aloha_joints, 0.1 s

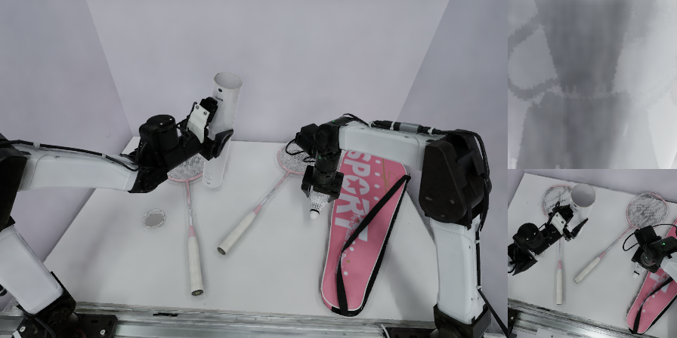R joints 34 120 101 -67 9 54, 359 -182 105, 14 -8 -99, 34 94 -3, 57. L joints -36 94 55 38 0 14, 417 107 297, 82 -58 -1, -56 -79 -26, 64. Camera -174 7 670, 75 1 -66, 3 -100 2
[-0.625, 1.637, 0.959, 0.669, -0.005, 0.249, 0.69, 0.595, 2.099, 1.763, -1.173, 0.149, 0.937, 0.61]

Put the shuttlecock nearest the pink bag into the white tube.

[-0.625, 1.637, 0.959, 0.669, -0.005, 0.249, 0.62, 0.594, 2.079, 1.779, -1.183, 0.143, 0.937, 0.60]
